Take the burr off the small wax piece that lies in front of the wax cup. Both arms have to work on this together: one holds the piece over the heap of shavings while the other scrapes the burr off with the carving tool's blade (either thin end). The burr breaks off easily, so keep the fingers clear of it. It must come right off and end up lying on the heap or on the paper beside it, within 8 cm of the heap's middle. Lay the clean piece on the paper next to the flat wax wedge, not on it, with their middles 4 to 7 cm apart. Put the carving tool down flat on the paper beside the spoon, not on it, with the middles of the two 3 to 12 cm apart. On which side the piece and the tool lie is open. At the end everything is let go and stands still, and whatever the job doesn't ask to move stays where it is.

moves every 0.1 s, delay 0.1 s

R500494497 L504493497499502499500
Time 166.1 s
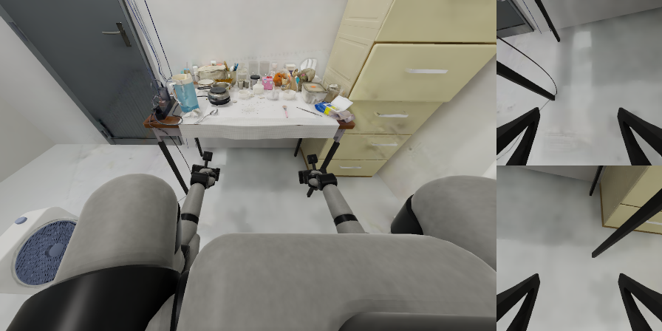C545 R586657386512567573598480502089e576603269 L445653387485563577597523500089e457603268

R501488493499500502500 L509484496499504498500
R502479490499501503500 L513474493499507497500
R502478485497501504500 L516471488498509496500
R503476484497501504500 L517470486497509496500
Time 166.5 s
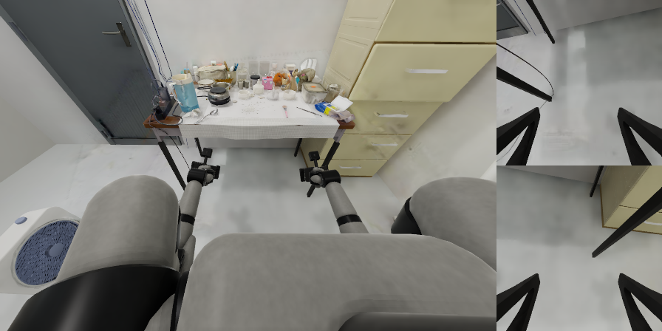C545 R586649383511568572598482502089e578603267 L448645385492564576598519494089e454603265

R503475485498500504500 L516470486497509496500
R501476484498500504500 L517469487498509496500
R501476484498500504500 L515469487498509497500
R500476484498500504500 L516470487497509496500
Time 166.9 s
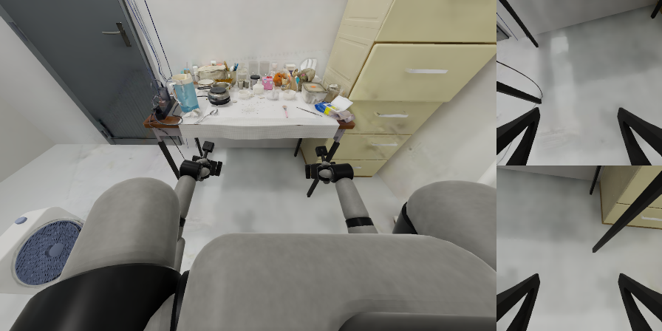C545 R587638378509571570599486501089e581604263 L455632379506567574597513480089e448601262

R501475485498500504500 L516469487497509496500
R500475485497500505500 L516467487497509496500
R500475485498500505500 L516465489498509497500
R500474486498500504500 L516465490499509497500
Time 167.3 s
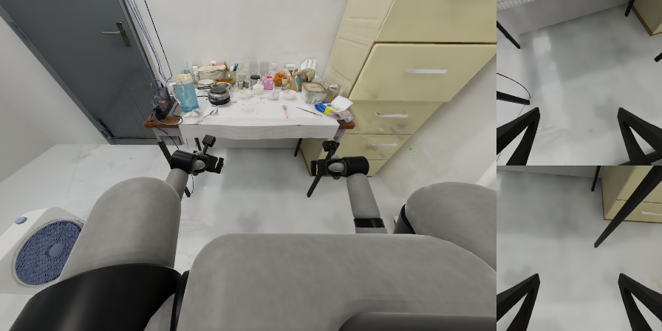C545 R588627372506573568600491500089e582604261 L462621373520571568595505468089e442599261

R500474486498499504500 L518466489498509496500
R500474486498499504500 L517472490498510499500
R501471487499500504500 L517475493498511501500
R501472485499500504500 L515479493497511503500
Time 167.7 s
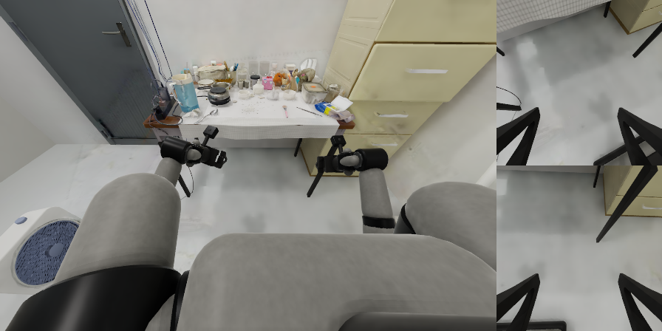C545 R589617365504576565600495500089e584603261 L468609369531572562590500456089e437594264

R503473484498500504500 L516480494498512504500e477472514
R508477481497500501500 L516481495498513504500e476461510
R513479478496500500500 L512482496498511506500
R514481475494500500500 L513479496498511505500
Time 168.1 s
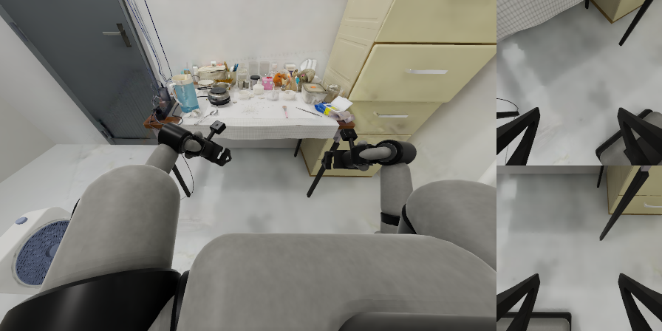C545 R590608359499577564600500501089e589600261 L474605366537576553581501442089e429584268

R511481474494500500500 L516475497499512504500
R511478474494501499500 L513475497498512504500e485440510
R511479473494501499500 L513475496498512504500e486438511
R511480473493501500460 L511473497499511505470
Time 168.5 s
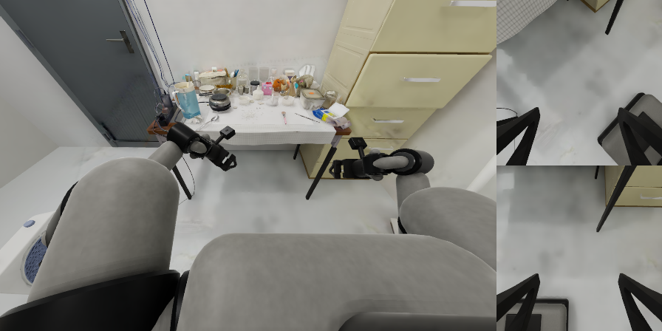C545 R596612350499580559600500501089e595599253 L481610363542581542570501428089e424576271

R510480473493501500460 L512474498499511505470
R511479474493501500466 L515475497498512504484
R510479474493501500486 L515474497499512504500
R511479474494501499500 L515473498499512504500
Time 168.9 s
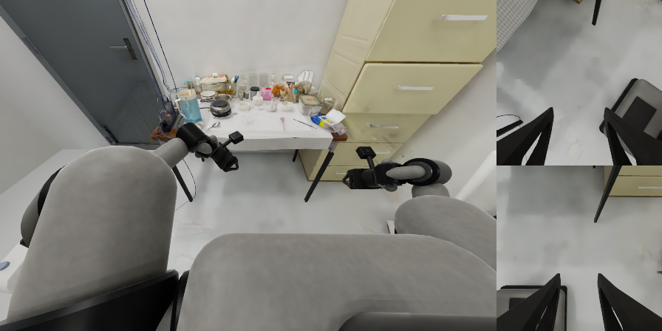C545 R601615340499584554600500501041e598597244 L487613361543585532557502418058e423567276

R510480473494500499500 L515474497498512504500
R510480473494500500500 L515474498499512504500
R509481476495500500500 L517474498499512503500
R504486483496499501500 L513480499499508501500
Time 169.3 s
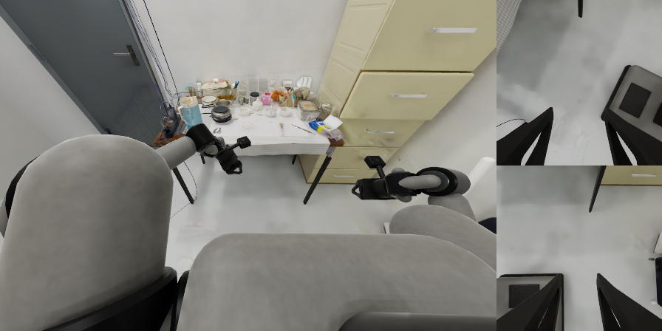C545 R607618330501588548600499500040e602595237 L491617358542588521543501410058e424562280

R503491486497499501500 L511484501501506501500
R504492486497500501500 L511489497499506502500
R505493487 L512490496499507501500
R502496489497500500500 L509488501501505501500
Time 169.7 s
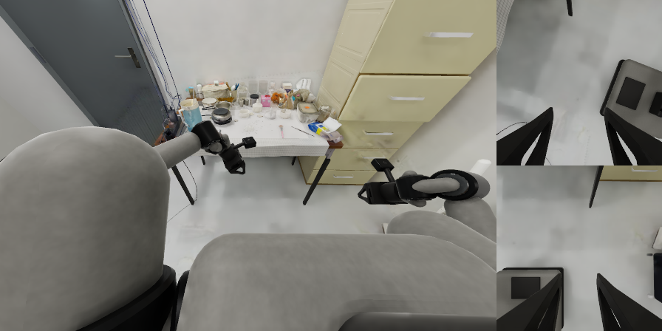C545 R608616325500589546600500501040e604591233 L495615357542590515535500406058e425559283

R503496491497500500500 L507492500500504501500
R503495494 L507493498500503500500
R502496494 L507491501501503500500
R502498492 L507494500500504500500
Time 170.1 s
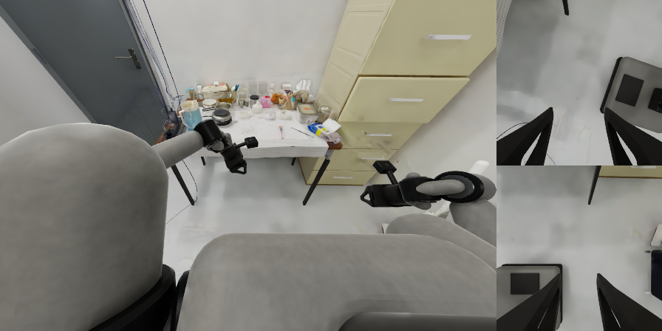C545 R609617323501590544600499501040e605590231 L496615357541590513532499405058e426557284

R503497492498500501500 L508493499500505500500
R501497493 L507493499501504501500
R502498495 L506495500
R501500496 L505496500
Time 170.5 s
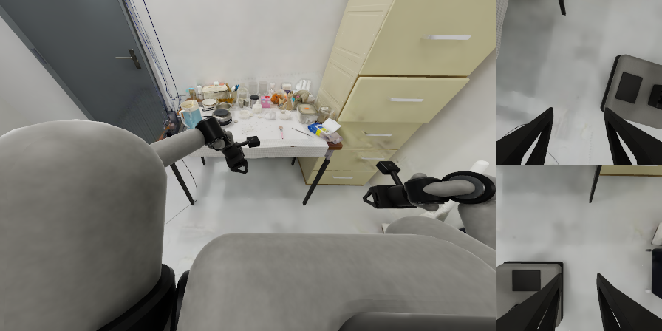C545 R610615321500590543600500501040e606588229 L497614357540591511528499404058e426556285

R500501497 L504498499
L504498499
L504498499
L504498499
L503497500
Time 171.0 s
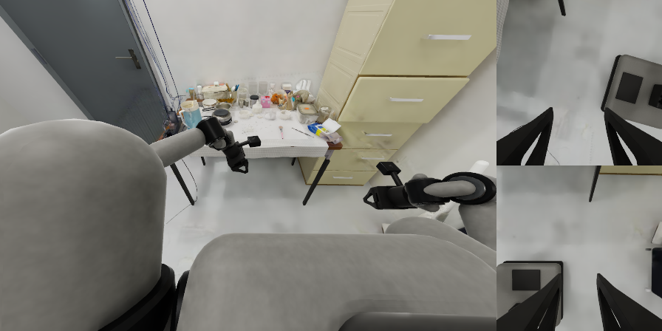C545 R610616320500590543600500501040e606588229 L498614357540591511528500404058e426556286

L501498500
L501498500
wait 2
B505501499
B510501499
B514502500
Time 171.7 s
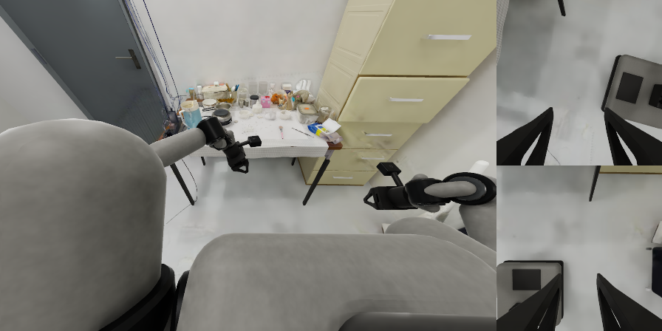C545 R610616320500590543600500501040e606588229 L498614357540591511527500404058e426556286

B518502500
B519503500
B519503500
B519504500
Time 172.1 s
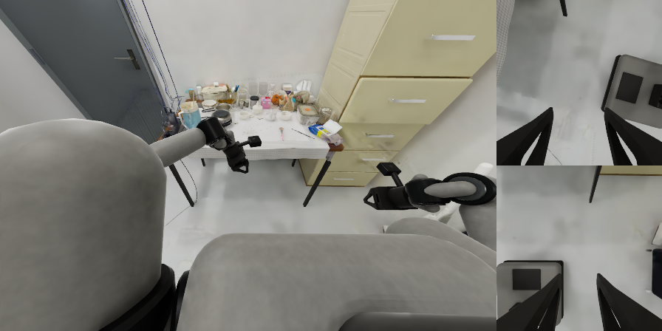C545 R610616320500591542600500501040e606588229 L498614357540591511527500404058e426556286

B519504500
B519504500
B519503500
B519503500
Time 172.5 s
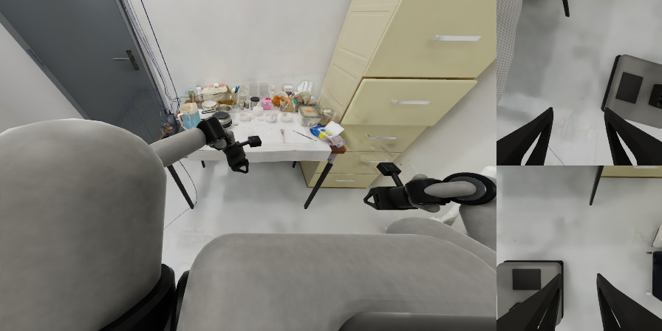C545 R610616320500591542600500501040e606588229 L498614357540591511527500404058e426556286

B519503500
B519504500
B519504500
B519504500
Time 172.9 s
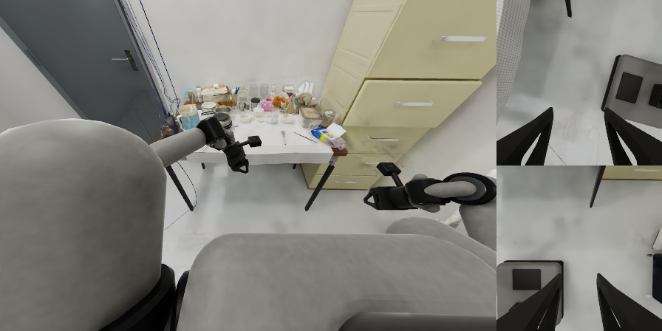C545 R610616320500591542600500501040e606588229 L498614357540591511527500404058e426556286

B518503500
B518503500
B518503500
B519504500
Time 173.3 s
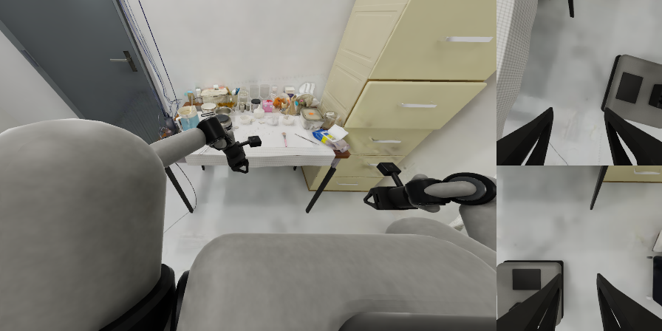C545 R610616320500591542600500501040e606588229 L498614357540591511527500404058e426556286

B519504500
B519504500
B519503500
B519503500
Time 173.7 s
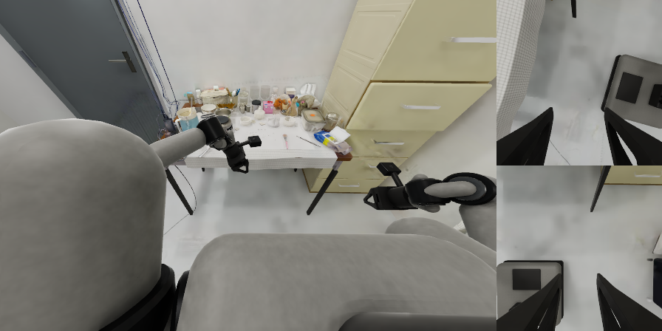C545 R610616320500591542600500501040e606588229 L498614357540591511527500404058e426556286

B519503500
B519503500
B519504500
B519504500
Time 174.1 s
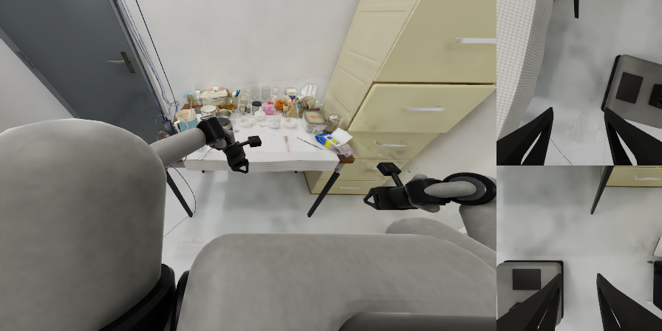C545 R610616320500591542600500501040e606588229 L498614357540591511527500404058e426556286

B519504500
B519504500
B519503500
B519503500
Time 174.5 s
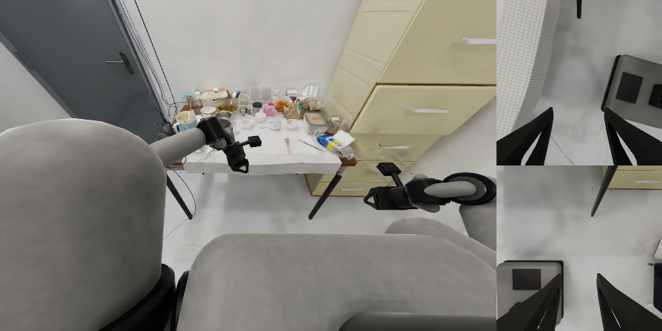C545 R610616320500591542600500501040e606588229 L498614357540591511527500404058e426556286

B519503500
B519503500
B519504500
B519504500
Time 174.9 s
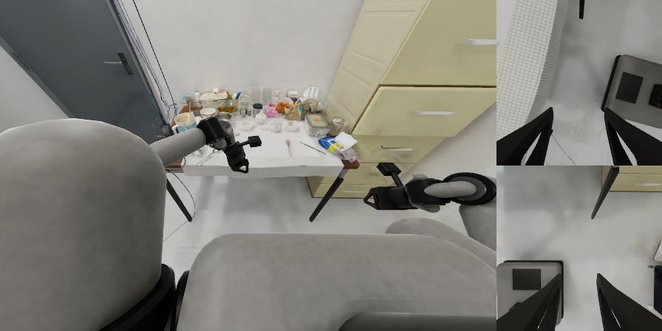C545 R610616320500591542600500501040e606588229 L498614357540591511527500404058e426556286

B519504500
B519503500
B519503500
B519503500
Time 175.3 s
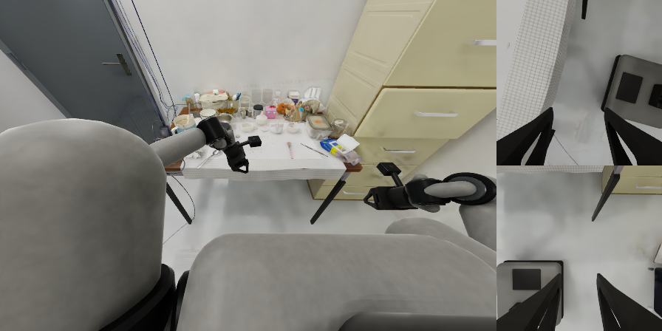C545 R610616320500591542600500501040e606588229 L498614357540591511527500404058e426556286

B519504500
B518504500
B518504500
B518503500
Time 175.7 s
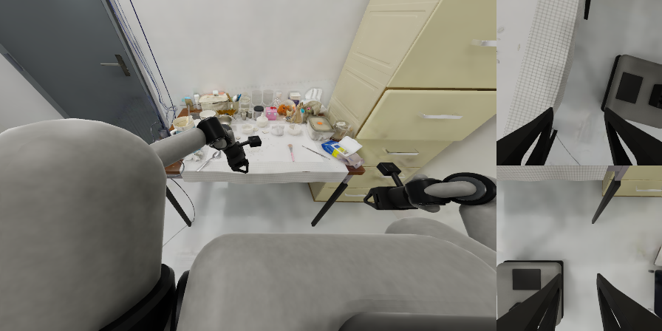C545 R610616320500591542600500501040e606588229 L498614357540591511527500404058e426556286

B519503500
B519503500
B519504500
B519504500
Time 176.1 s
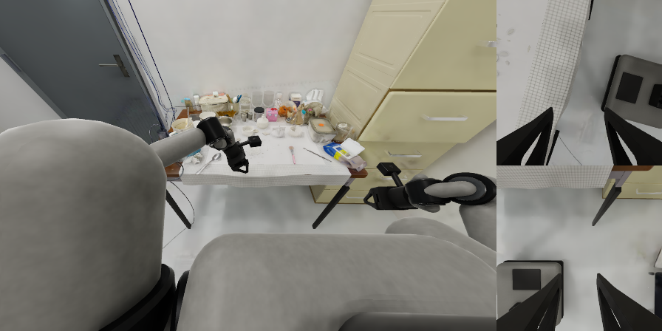C545 R610616320500591542600500501040e606588229 L498614357540591511527500404058e426556286

B519504500
B519503500
B519503500
B519503500
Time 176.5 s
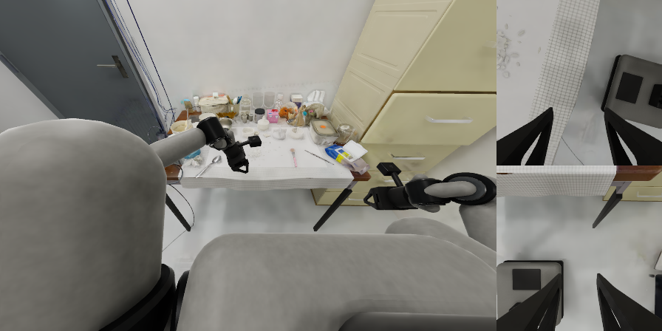C545 R610616320500591542600500501040e606588229 L498614357540591511527500404058e426556286

B519503500
B519504500
B519504500
B519504500
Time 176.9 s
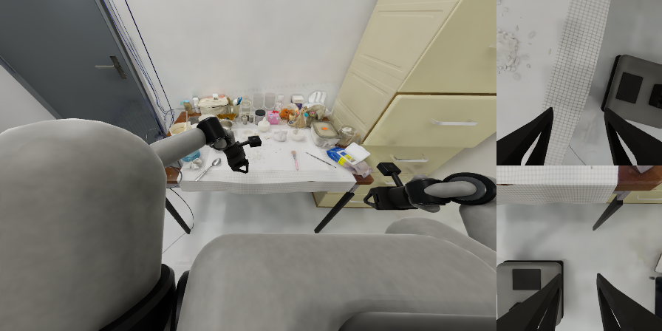C545 R610616320500591542600500501040e606588229 L498614357540591511527500404058e426556286

B519504500
B519503500
B519503500
B519503500
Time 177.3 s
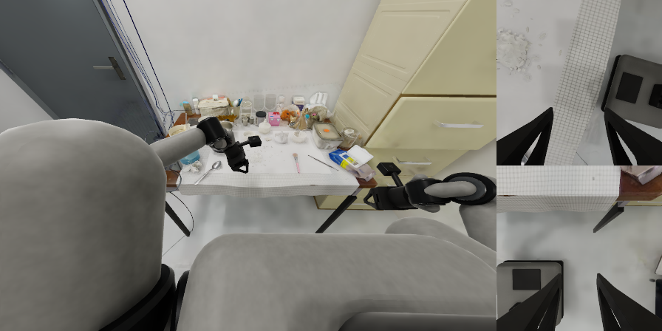C545 R610616320500591542600500501040e606588229 L498614357540591511527500404058e426556286

B519503500
B519504500
B519504500
B519504500
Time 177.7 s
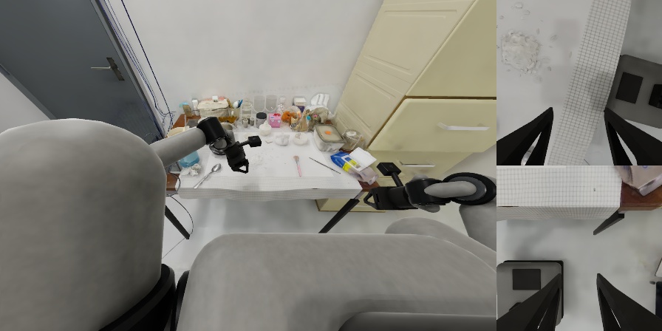C545 R610616320500591542600500501040e606588229 L498614357540591511527500404058e426556286

B519503500
B518503500
B518503500
B518504500
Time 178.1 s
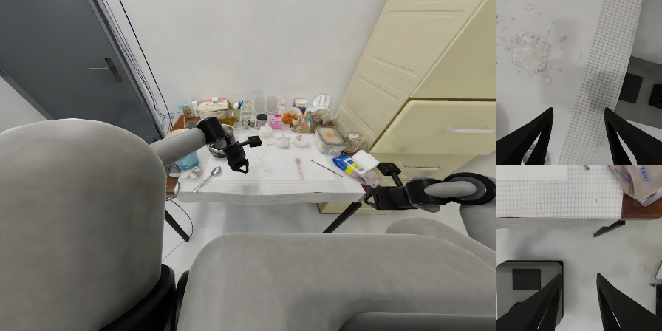C545 R610616320500591542600500501040e606588229 L498614357540591511527500404058e426556286

B519504500
B519504500
B519503500
B519503500
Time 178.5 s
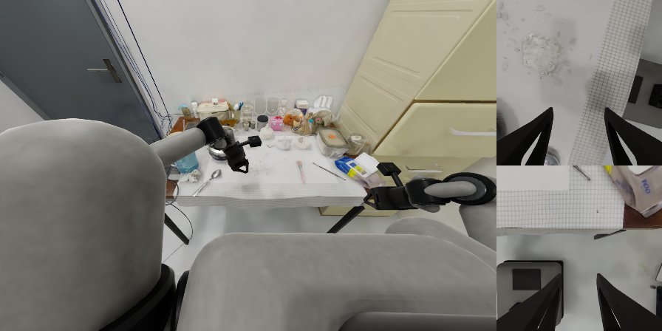C545 R610616320500591542600500501040e606588229 L498614357540591511527500404058e426556286

B519503500
B519503500
B519504500
B519504500
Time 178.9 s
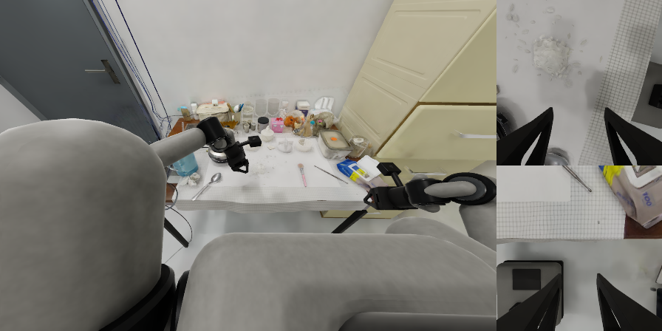C545 R610616320500591542600500501040e606588229 L498614357540591511527500404058e426556286

B519504500
B519504500
B519503500
B519503500
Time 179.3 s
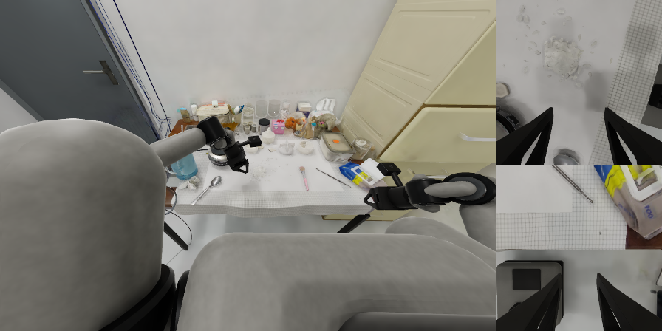C545 R610616320500591542600500501040e606588229 L498614357540591511527500404058e426556286

B519503500
B519503500
B519504500
B519504500
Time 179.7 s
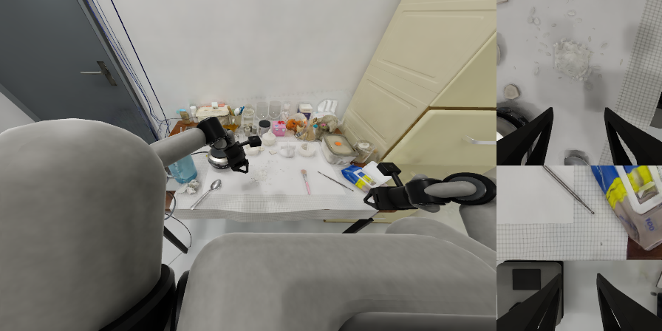C545 R610616320500591542600500501040e606588229 L498614357540591511527500404058e426556286

B519504500
B519503500
B519503500
B519503500
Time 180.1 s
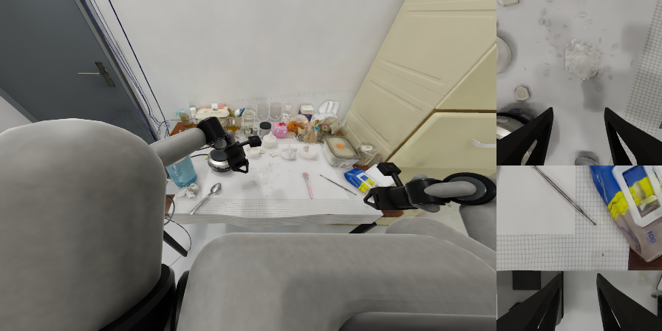C545 R610616320500591542600500501040e606588229 L498614357540591511527500404058e426556286

B519504500
B519504500
B518504500
B518503500
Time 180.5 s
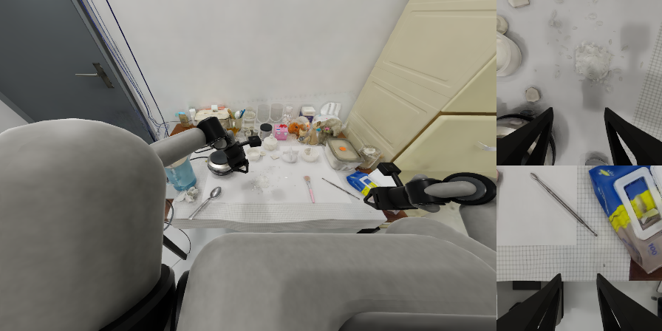C545 R610616320500591542600500501040e606588229 L498614357540591511527500404058e426556286

B518503500
B519503500
B519503500
B519504500
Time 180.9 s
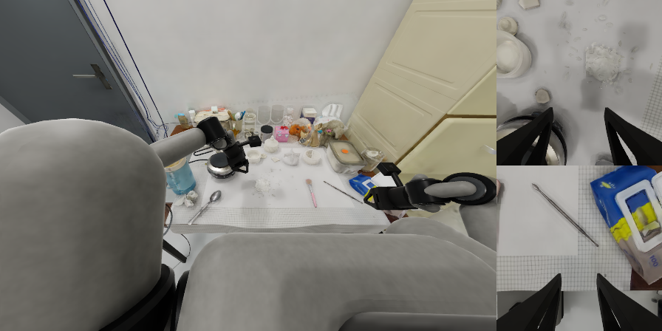C545 R610616320500591542600500501040e606588229 L498614357540591511527500404058e426556286

B519504500
B519504500
B519504500
B519503500
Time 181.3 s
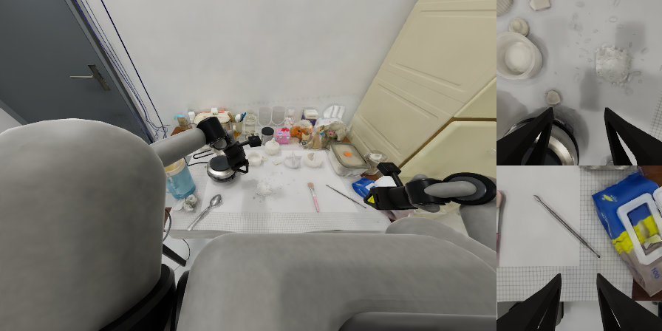C545 R610616320500591542600500501040e606588229 L498614357540591511527500404058e426556286

B519503500
B519503500
B519503500
B519504500
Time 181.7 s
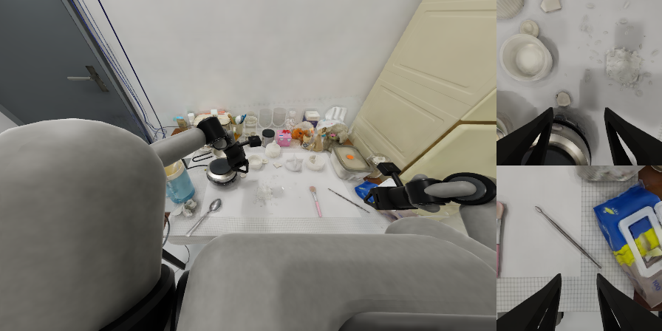C545 R610616320500591542600500501040e606588229 L498614357540591511527500404058e426556286

B519504500
B519504500
B519503500
B519503500
